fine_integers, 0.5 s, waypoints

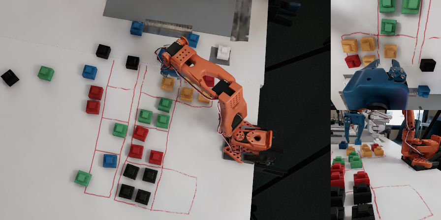R 185 -135 56, -3 -1 -100, 100 -5 -3, 26. Camera 150 212 896, 4 -29 -96, -99 -15 0
18508,-13517,5636,-22627,-21549,440,2579

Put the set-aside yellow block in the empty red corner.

19542,-13083,4594,-22966,-21668,348,2661
